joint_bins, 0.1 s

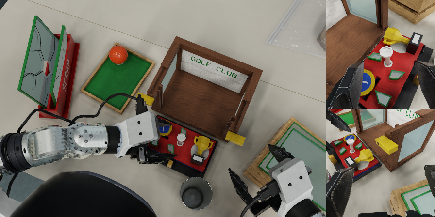R joints -13 -46 -10 -26 31 41 51, 278 -123 112, 49 76 -42, 84 -54 0, 83. L joints -23 56 -27 -39 -48 38 -4, 255 35 68, 52 -72 -47, -81 -58 0, 59. Camera 99 -34 681, 32 17 -93, 46 -89 0

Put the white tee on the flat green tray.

128 128 128 128 128 128 128 255 128 128 128 128 128 128 128 174
